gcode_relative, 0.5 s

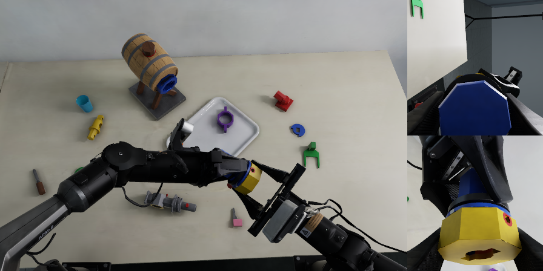R 185 -97 282, 68 73 -8, 67 -57 48, 62. L 200 -65 296, 7 -93 -35, -8 -36 93, 59. Camera 2 -4 857, 44 -1 -90, -3 -100 0

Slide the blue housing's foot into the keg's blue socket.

T1 G91 G1 X0.0 Y0.0 Z0.0 A0.0 B0.0 C0.0 S49.5
T2 G91 G1 X-0.6 Y-0.3 Z0.3 A0.0 B-0.4 C0.2 S73.0
